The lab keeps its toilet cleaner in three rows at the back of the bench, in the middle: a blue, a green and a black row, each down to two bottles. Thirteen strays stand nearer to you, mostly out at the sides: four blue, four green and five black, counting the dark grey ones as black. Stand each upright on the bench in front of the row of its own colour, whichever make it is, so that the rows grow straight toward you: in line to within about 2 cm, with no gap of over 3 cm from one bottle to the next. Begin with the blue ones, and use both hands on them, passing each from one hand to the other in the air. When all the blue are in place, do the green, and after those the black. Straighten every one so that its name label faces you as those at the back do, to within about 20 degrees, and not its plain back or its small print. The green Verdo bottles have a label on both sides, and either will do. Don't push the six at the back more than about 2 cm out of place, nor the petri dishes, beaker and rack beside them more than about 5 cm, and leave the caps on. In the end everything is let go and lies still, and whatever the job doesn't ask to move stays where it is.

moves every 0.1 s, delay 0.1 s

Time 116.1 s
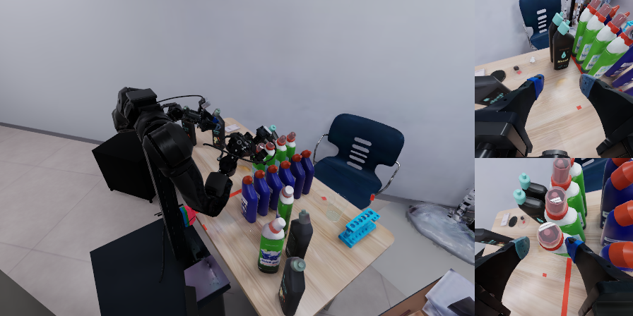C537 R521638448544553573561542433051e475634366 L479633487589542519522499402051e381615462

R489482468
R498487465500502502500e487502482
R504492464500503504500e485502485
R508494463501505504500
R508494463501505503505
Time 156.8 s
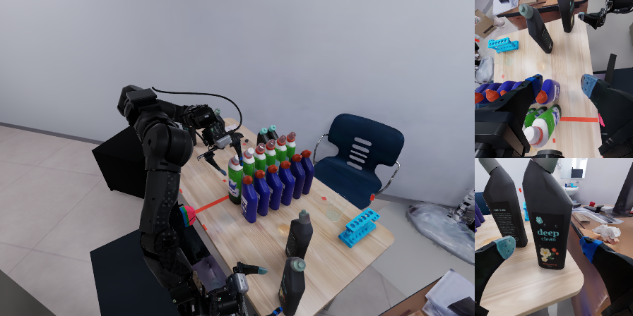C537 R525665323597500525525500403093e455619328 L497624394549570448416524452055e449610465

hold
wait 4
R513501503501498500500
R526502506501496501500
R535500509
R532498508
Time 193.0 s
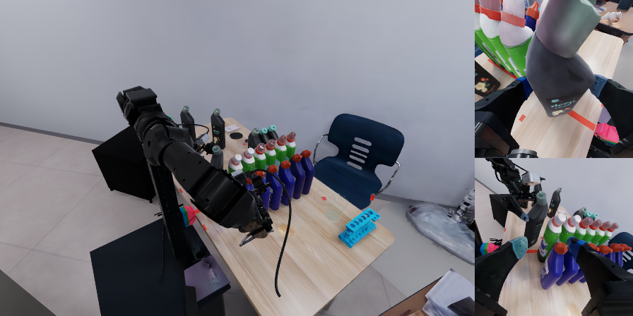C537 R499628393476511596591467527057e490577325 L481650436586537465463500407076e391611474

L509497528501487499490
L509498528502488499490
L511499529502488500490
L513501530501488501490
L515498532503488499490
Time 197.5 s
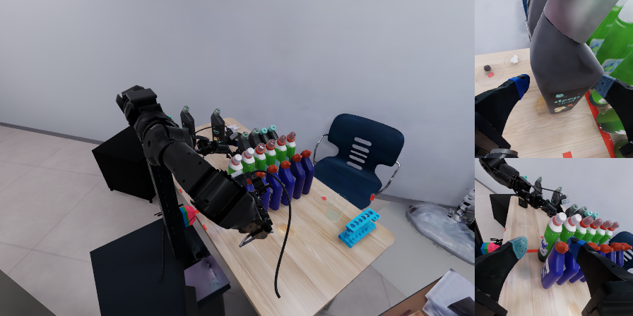C537 R499629393476511596591467526057e490577324 L509662479587536534537500407093e410629461

L477488490
L470490490500499500500
L471490493
L473492509499495501500
L475495524498492502500
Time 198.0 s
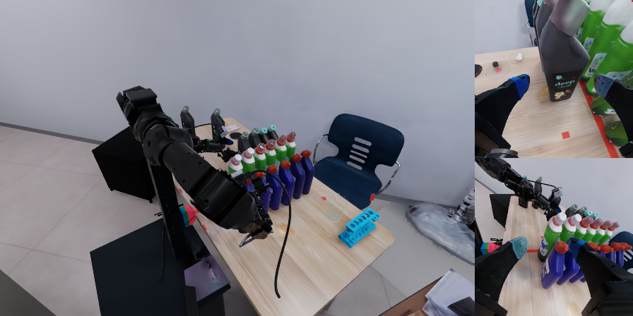C537 R499629393476511596591467526057e490577324 L495657478586535537540499408093e399626462

L481497525499493502500e486496497
L482498525499493502500e487498496
L481499527498492503500
L480498531498491503500
L487497521499494502500
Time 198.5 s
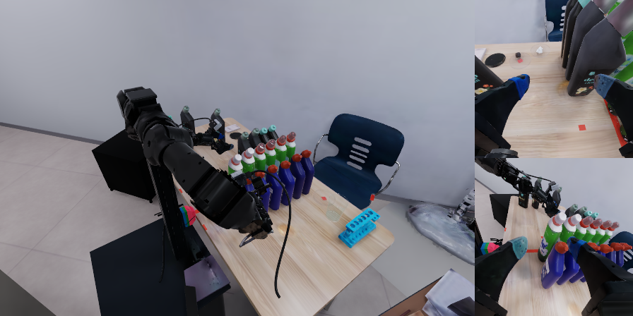C537 R499629393476511596591467526057e490577324 L487655491579539547551499414093e394623463

L486499520499494502500
L483499526498493502500
L479498534498491503500e492496499
L486499522499494502500e495500496
L486500520499494502500
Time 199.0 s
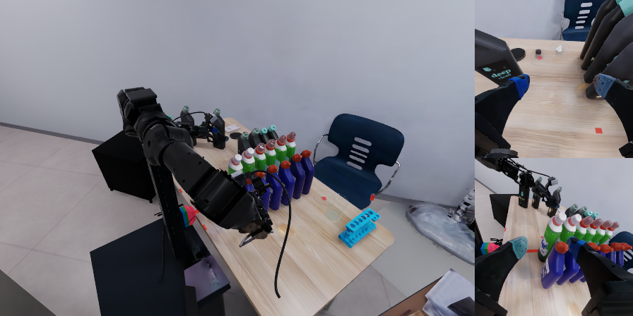C537 R499629393476511596591467526057e490577324 L479654503572542555561498421093e390620465

L483501524498493503500
L478498533498491503500
L485498522499494502500
L486500520499494502500
L484501523498494503500
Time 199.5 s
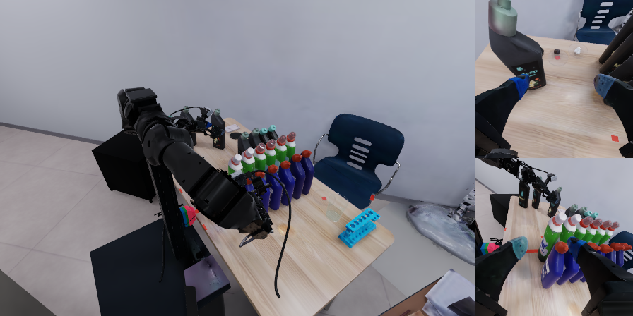C537 R499629393476511596591467526057e490577324 L472653514564546561570498429093e389619465

L483499526499493503500
L486498522500494502500e500501499
L492500512499496501500e501504497
L495500511
L496503510499498501500
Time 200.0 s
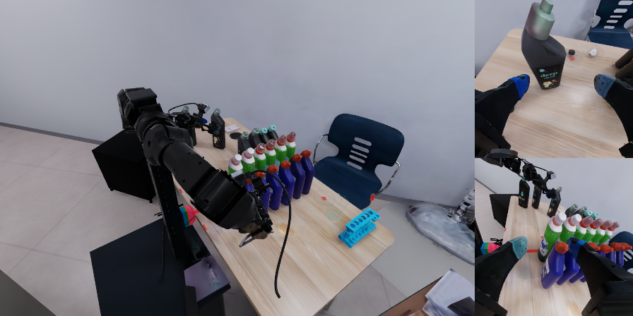C537 R499629393476511596591467526057e490577324 L467653522559548565574500433093e389618466

L496502512500497501500
L497500511
L497501509499498500500
L497500508
L498499508500498500500
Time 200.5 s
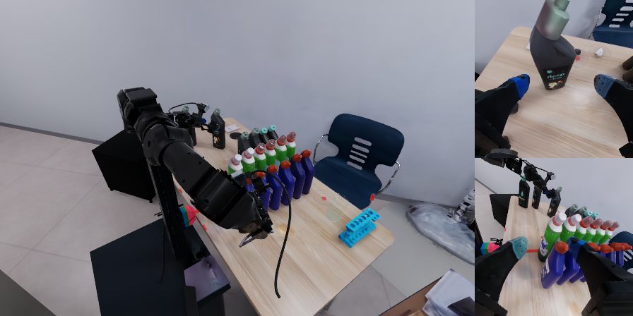C537 R499629393476511596591467526057e490577324 L466653526556549567577500436093e390618467

L498501508500498501500
L499501505
L499501502
hold
hold
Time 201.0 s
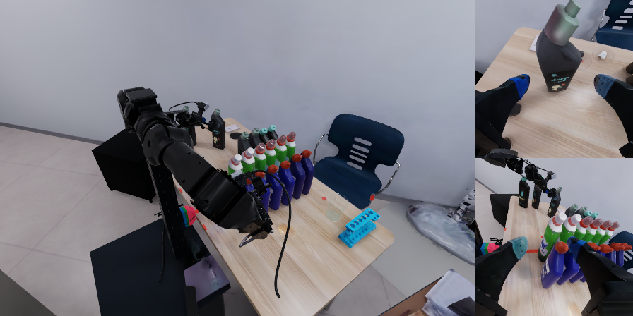C537 R499629393476511596591467526057e490577324 L465653528555549568578500437093e393619468

L506507510
L513514520
L517517524
L515515521
L513512517
L508508511
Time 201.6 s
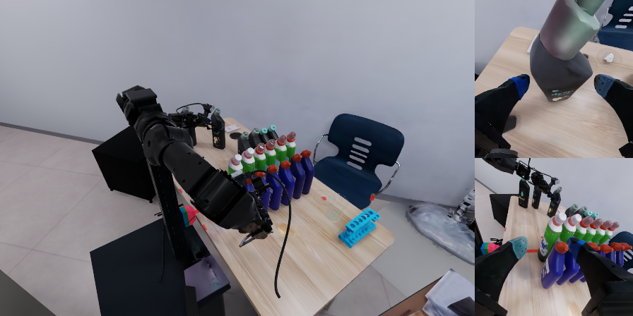C537 R499629393476511596591467526057e490577324 L472660538554550568578500437093e401621470

L504504505500499500460
L501501501500499500460
L501500500500500500460
L500500501500500500460
L500500501500500500460
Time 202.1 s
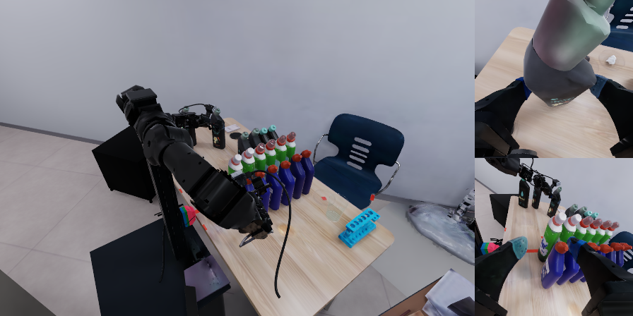C537 R499629393476511596591467526057e490577324 L473661539554550568578500438076e404622470

L500500501500500500460
L500485500
L499470500
L501473501
L505475507505500496490
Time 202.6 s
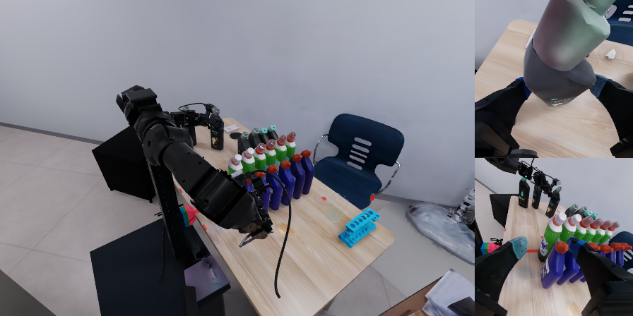C537 R499629393476511596591467526057e490577324 L472658537552555565578500437076e403621471

L505483506504500497490
L505485505504500497490
L505484505504500497490
L505484506504500496490
L504487505504500497490
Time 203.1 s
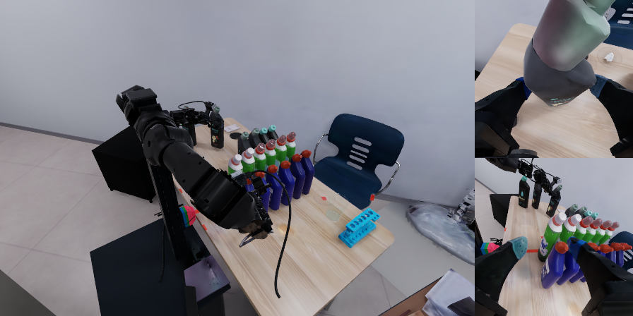C537 R499629393476511596591467526057e490577324 L472656538553553566578500438076e402620471

L502492504
L501497501
hold
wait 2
L501491496500501500490
L502483491
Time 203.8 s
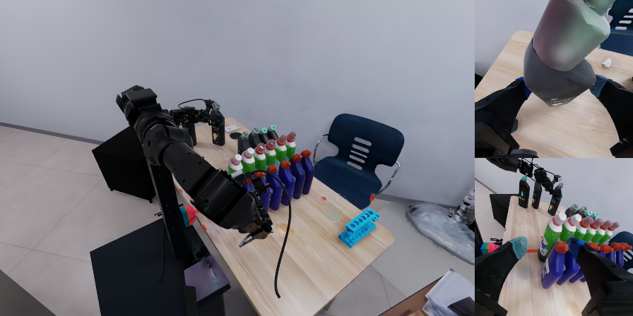C537 R499629393476511596591467526057e490577324 L473653538553551567578500437076e402620471

L505485479500504500490
L508494467499506500490
L507503465498507501490
L508504465498506501490
L508503466500506501490
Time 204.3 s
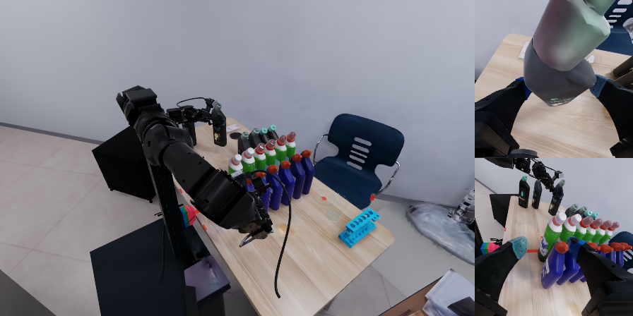C537 R499629393476511596591467526057e490577324 L476648526559551563573500432076e397619470

L510503462500507501490
L510505460499508501490
L510505460499508501490
L510505461499508501490e498509488
L511506461499509501490e499511487
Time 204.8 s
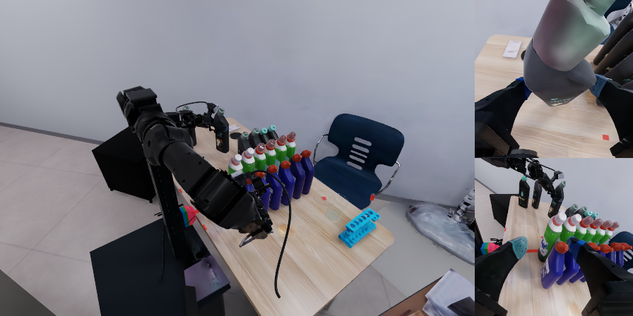C537 R499629393476511596591467526057e490577324 L481648509566550556564501423076e395620468

L511505461498510500490
L511504461499510500490
L512505460499510501490
L512507459498510501490
L512506460498510501490
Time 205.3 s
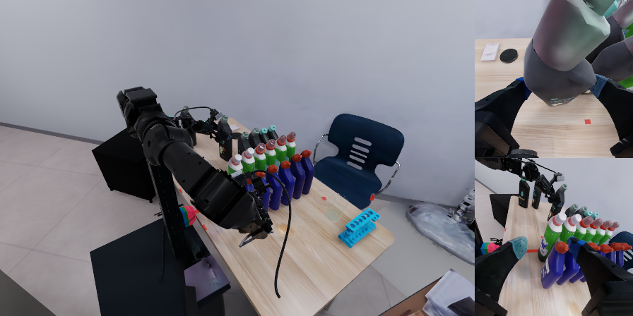C537 R499629393476511596591467526057e490577324 L487650491574551544550500414076e395624464

L514505462499509500490e507512486
L515507462499508500490e510515484
L515507464499508500490
L512512468499507501490
L512512475499505500490
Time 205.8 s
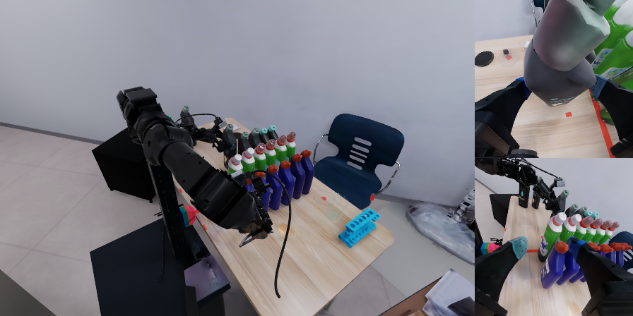C537 R499629393476511596591467526057e490577324 L493652475579551534539501408076e398628459

L510511481499503500490
L506513488
L503513494e502506489
L501513497e500505489
L500513496
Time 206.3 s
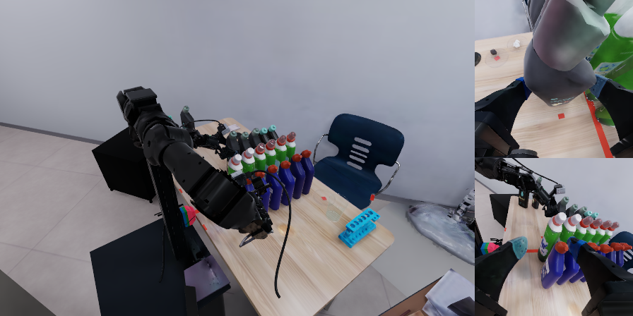C537 R499629393476511596591467526057e490577324 L496657472580551532537500407076e401630456

L500511495
L500510495
L500510495
L500511494
L500508494
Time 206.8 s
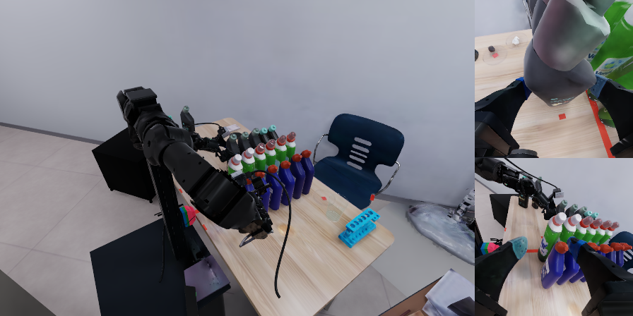C537 R499629393476511596591467526057e490577324 L496661472580551533538501407076e401631455

L500505493
L500505493
L500505493
L500505493
L499505493
L499505493
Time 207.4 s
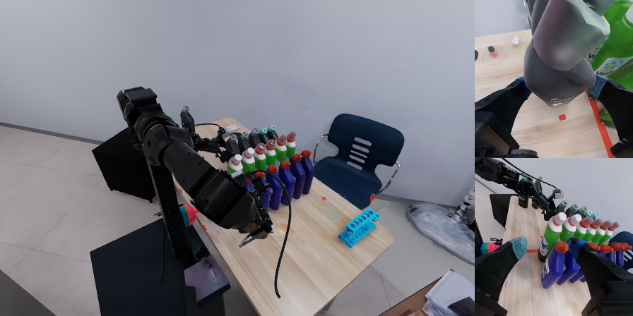C537 R499629393476511596591467526057e490577324 L496661472580550533538501407076e401631454

L499505495
L499505496
L498504497
L499504497
L499503498
L499503498
L499503498
L499503498
L499502499
L499502499
L499502499
L499502499
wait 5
L499501499500500500518
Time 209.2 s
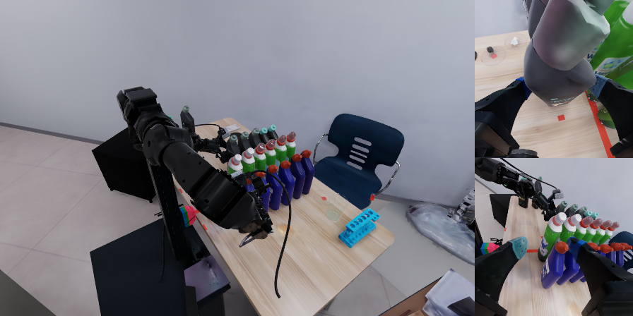C537 R499629393476511596591467526057e490577324 L497661471581550533537501407076e401631454

L499501499500500500518
L500501500500500500516
L502495507503499499500
L502495507
L501496506
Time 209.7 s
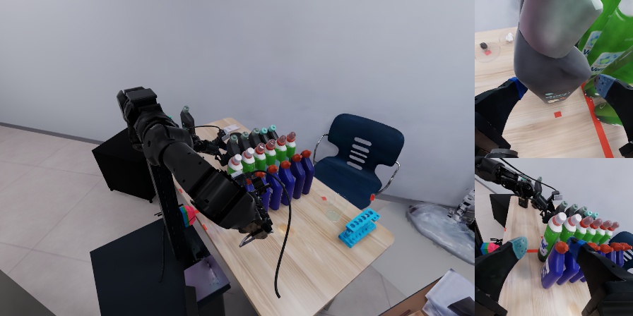C537 R499629393476511596591467526057e490577324 L496662469581551530536499407093e399631454

L500498504
L489491498
L477485493
L470483492500499500500
L469485494499498500500
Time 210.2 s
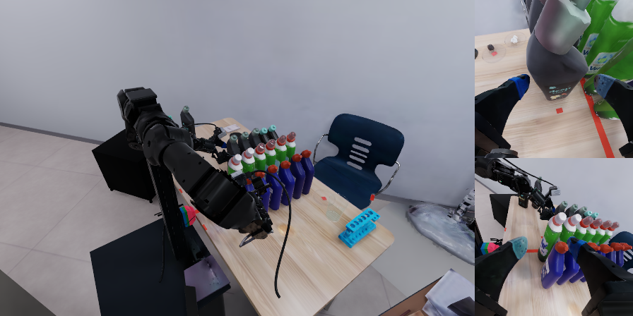C537 R499629393476511596591467526057e490577324 L490657468580550532537500407093e394629453

L468490504500494500500
L466496512500491500500e472489486
L465499517500490500500e473489482
L466499518500489500500
L467499518500489500500
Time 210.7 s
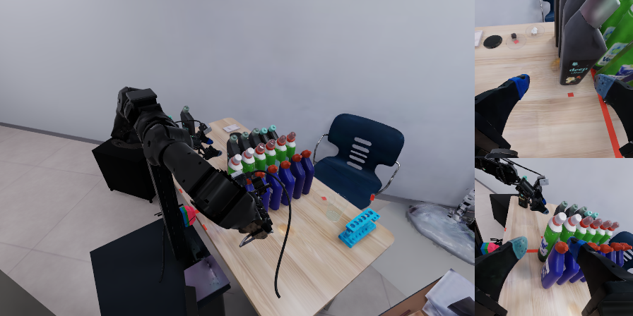C537 R499629393476511596591467526057e490577324 L472655475574550545552500414093e381623448

L467499519499489500500
L478499513500493501500e487493485
L478499513500493500500e489495481
L473499515499491499500
L466501519500488501500
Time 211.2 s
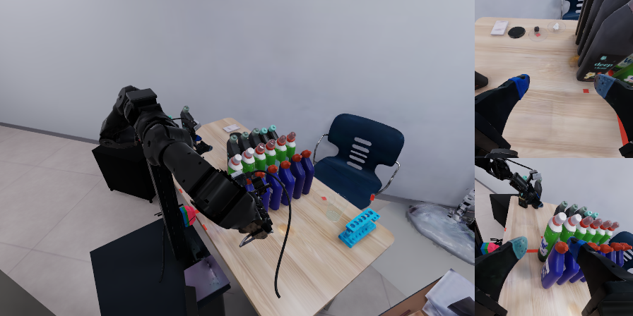C537 R499629393476511596591467526057e490577324 L460655482567550555563500423093e374618442

L478500511500493500500
L478499512500493500500
L472499516500491500500e493493482
L467499519500489500500e493492479
L478500512500492500500
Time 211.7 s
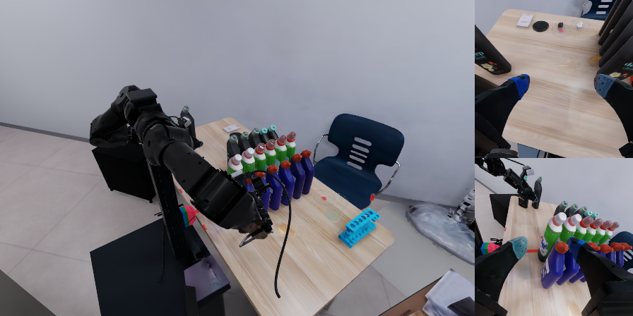C537 R499629393476511596591467526057e490577324 L445654491556550566576500435093e369614436

L478500512500493500500
L472500516500491500500
L465501520500488501500
L478500512500492500500
L478500512500493500500
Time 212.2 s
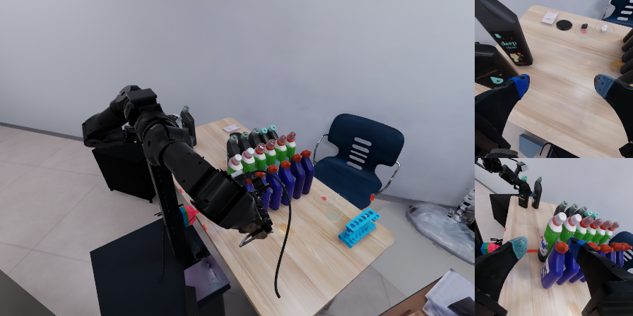C537 R499629393476511596591467526057e490577324 L434654497547550573584500446093e367611431

L472500516500491500500
L465500520500489501500
L478500512500493500500
L478500513500493500500
L474500515499491500500
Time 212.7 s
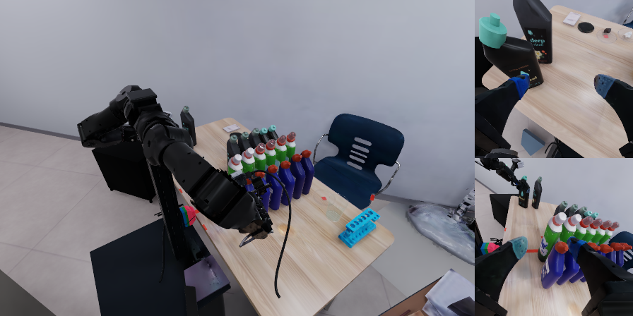C537 R499629393476511596591467526057e490577324 L423654504537550578590499457093e367610429

L470500517500490501500
L476501512500492501500
L481502511500494500500
L486502510500496500500
L489502509500496500500
